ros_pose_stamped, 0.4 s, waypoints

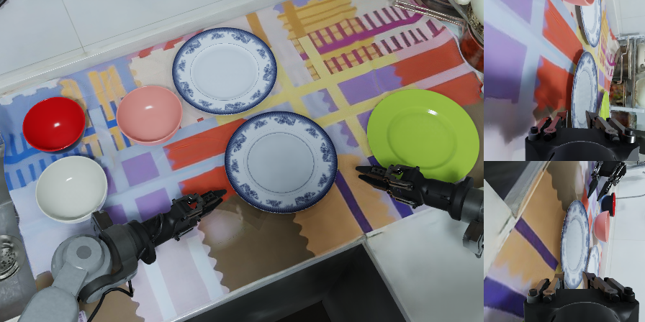R 430 -361 58, 73 57 -39, 28 27 92, 30. L 497 -95 39, 25 -90 -36, 9 -35 93, 30. Camera 132 12 1004, 39 -16 -90, -39 -92 0
right_pose: {position: {x: 0.4304, y: -0.3606, z: 0.0578}, orientation: {x: 0.350, y: 0.756, z: 0.492, w: 0.253}}
right_gripper: {position: 0.0302}
left_pose: {position: {x: 0.4971, y: -0.0947, z: 0.0386}, orientation: {x: 0.819, y: 0.108, z: 0.076, w: 0.559}}
left_gripper: {position: 0.0305}

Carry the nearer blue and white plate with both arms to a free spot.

right_pose: {position: {x: 0.4220, y: -0.3344, z: 0.0395}, orientation: {x: 0.348, y: 0.746, z: 0.514, w: 0.241}}
right_gripper: {position: 0.0297}
left_pose: {position: {x: 0.4970, y: -0.0940, z: 0.0379}, orientation: {x: 0.820, y: 0.106, z: 0.077, w: 0.558}}
left_gripper: {position: 0.0296}
